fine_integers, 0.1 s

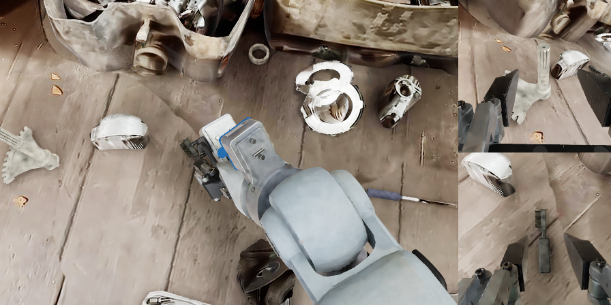R 429 17 89, 41 47 -79, 76 -65 0, 36. L 333 346 126, 83 -44 -34, -30 -87 39, 56. Camera 200 -52 747, 34 6 -94, 21 -98 2
42900,1708,8877,-24892,-11414,-8629,3570,33263,34639,12606,22201,-688,14077,5568

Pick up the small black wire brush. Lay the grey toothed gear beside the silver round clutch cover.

done
